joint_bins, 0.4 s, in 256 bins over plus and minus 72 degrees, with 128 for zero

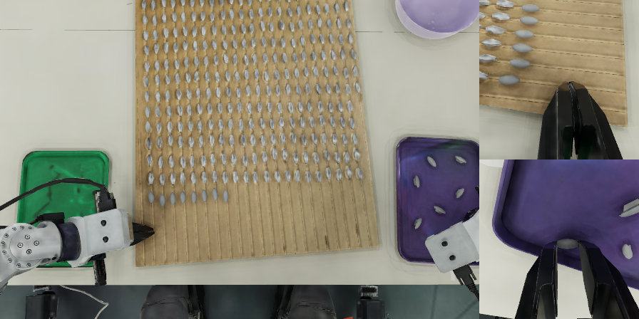R joints -51 -96 75 -2 -12 -11 49, 213 -340 18, 7 -16 -99, 90 44 -1, 18. L joints -51 90 -93 -13 -46 -20 -27, 196 137 16, 16 -75 -64, -98 -19 -1, 0. Camera 146 12 721, 22 -1 -98, 2 -100 1

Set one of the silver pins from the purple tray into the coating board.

120 130 123 126 146 126 144 34 128 128 128 128 128 128 128 0
